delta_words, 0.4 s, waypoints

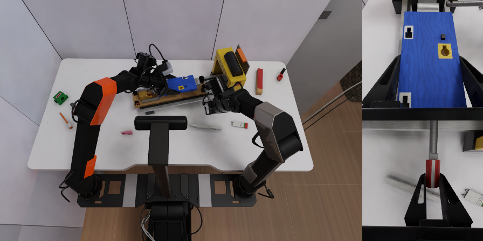R 151 797 475, -12 89 44, 97 0 26, 18. L -3 789 581, 83 52 19, 24 -2 -97, 76. Camera 896, 2 89 46, 100 -2 0

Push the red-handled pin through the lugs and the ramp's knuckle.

R right 0 close 18 L right 9 down 6 away 1 tipaway 0 close 15
